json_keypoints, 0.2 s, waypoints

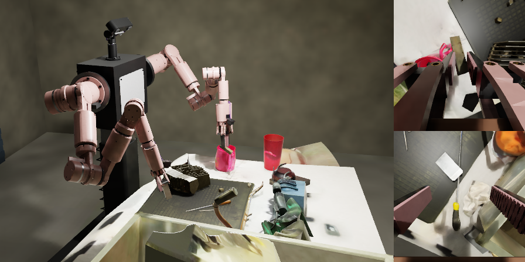R 391 -432 174, 29 3 -96, 64 -75 17, 81. L 435 144 156, 12 -18 -98, -41 -90 12, 18. Camera 940 -1614 885, -32 88 -34, 94 34 0
{"right": {"points": [355.2, -436.0, 289.0, 358.4, -393.9, 165.7, 422.8, -470.3, 183.0]}, "left": {"points": [421.3, 166.2, 273.5, 427.7, 127.1, 158.7, 443.3, 161.4, 154.2]}}

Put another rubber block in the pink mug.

{"right": {"points": [355.2, -435.9, 289.0, 358.4, -393.9, 165.7, 422.8, -470.2, 183.1]}, "left": {"points": [425.0, 213.6, 302.0, 417.7, 187.0, 184.8, 428.2, 203.7, 182.1]}}
